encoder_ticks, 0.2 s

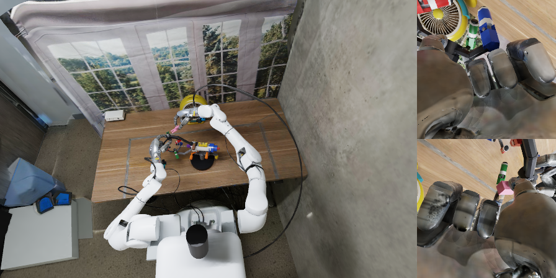R joints 11 -16 -54 -66 -5 -6 52, 641 116 299, -35 41 -84, -91 -38 19, 14, tips -33 -154 235, -33 -175 236, -11 -149 138, 8 -150 135, 27 -154 126. L joints 59 43 18 -135 -16 49 37, 597 178 245, 65 -60 -47, 64 76 -9, 26, tips -53 149 232, -52 184 233, -27 152 133, -6 155 129, 17 164 122. Camera -182 -35 1406, 55 -3 -84, -7 -100 -1
2172,1863,1432,1294,1986,1984,2644,14,-33,-154,235,-33,-175,236,-11,-149,138,8,-150,135,27,-154,126,2715,2539,2257,516,1866,2610,2468,26,-53,149,232,-52,184,233,-27,152,133,-6,155,129,17,164,122

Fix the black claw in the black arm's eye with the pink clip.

2160,1859,1434,1282,1985,2002,2627,0,-33,-153,235,-33,-175,236,-11,-149,138,8,-150,135,27,-154,126,2715,2539,2257,516,1866,2610,2468,0,-53,149,232,-52,184,232,-27,152,133,-6,155,129,17,164,122
